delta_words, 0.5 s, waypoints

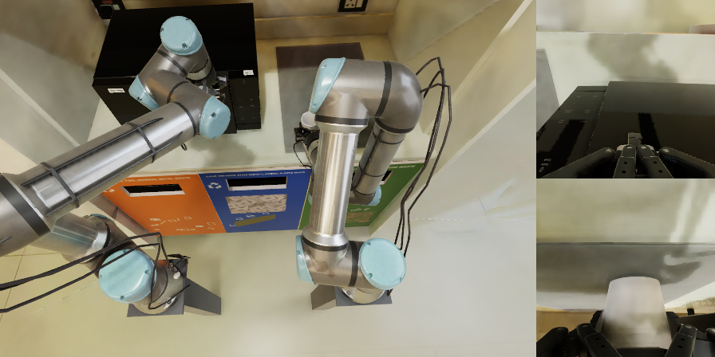R 148 871 688, -6 42 91, -100 0 -6, 76. L -189 655 650, -3 91 41, -100 0 -6, 0. Camera 921, -1 88 47, 100 2 0

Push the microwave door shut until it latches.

R right 4 up 32 near 80 tipaway 0 open 11 L left 1 away 13 tipaway 0 close 1
